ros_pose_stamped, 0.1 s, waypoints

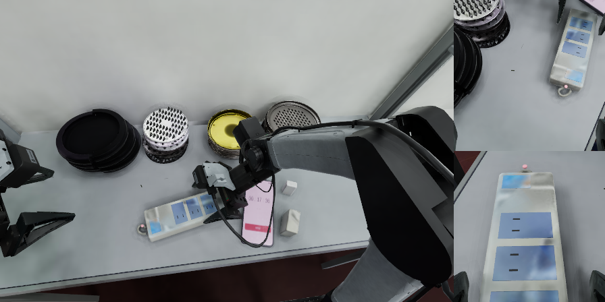R 254 1 45, -20 79 -57, 97 23 -1, 90. L 238 245 186, 37 -60 -70, -84 -54 2, 97. Camera 59 1 561, 53 -12 -84, -12 -99 6
right_pose: {position: {x: 0.2542, y: 0.0006, z: 0.0448}, orientation: {x: -0.551, y: -0.696, z: -0.283, w: 0.364}}
right_gripper: {position: 0.0895}
left_pose: {position: {x: 0.2379, y: 0.2452, z: 0.1859}, orientation: {x: 0.812, y: -0.439, z: 0.334, w: 0.192}}
left_gripper: {position: 0.0975}

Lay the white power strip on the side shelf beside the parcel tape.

right_pose: {position: {x: 0.2495, y: 0.0006, z: 0.0277}, orientation: {x: -0.558, y: -0.691, z: -0.281, w: 0.363}}
right_gripper: {position: 0.0898}
left_pose: {position: {x: 0.2385, y: 0.2458, z: 0.1857}, orientation: {x: 0.812, y: -0.441, z: 0.332, w: 0.192}}
left_gripper: {position: 0.0976}
